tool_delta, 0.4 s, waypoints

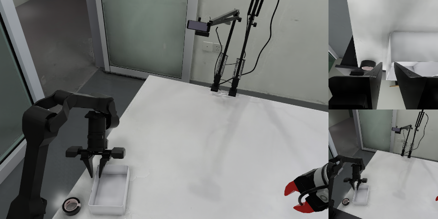R -208 760 544, -1 79 -62, 100 1 -1, 22. Camera 809, 2 65 76, 100 -3 0

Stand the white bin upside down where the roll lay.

R505500506500500500478
